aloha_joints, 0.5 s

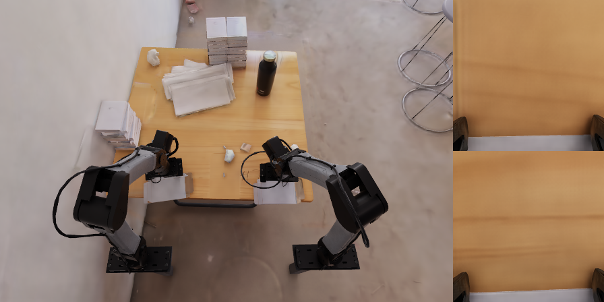R joints 29 99 53 -31 7 28, 294 -172 14, 24 0 -97, -1 -100 0, 89. L joints -14 99 52 -32 -4 -20, 313 247 14, 21 3 -98, 12 -99 0, 89. Camera -110 16 986, 47 0 -88, -1 -100 -1
[-0.239, 1.723, 0.908, -0.558, -0.073, -0.354, 0.91, 0.500, 1.731, 0.917, -0.548, 0.114, 0.493, 0.90]

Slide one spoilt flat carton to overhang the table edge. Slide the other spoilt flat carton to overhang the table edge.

[-0.253, 1.661, 0.832, -0.567, -0.087, -0.454, 0.90, 0.507, 1.727, 0.892, -0.562, 0.092, 0.457, 0.90]
